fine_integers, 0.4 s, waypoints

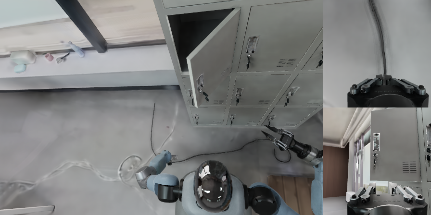R 294 -231 983, 45 86 24, 88 -47 0, 30. L 232 377 46, -1 4 -100, -99 -11 0, 6. Camera 4 1 1953, 36 25 -90, 10 -97 -23
29406,-23123,98305,-13306,-8050,-17013,2999,23211,37716,4603,-23182,20778,526,580

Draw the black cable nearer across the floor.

29398,-23099,98326,-13311,-8036,-17022,3118,22409,43123,4555,-22934,20428,1301,0
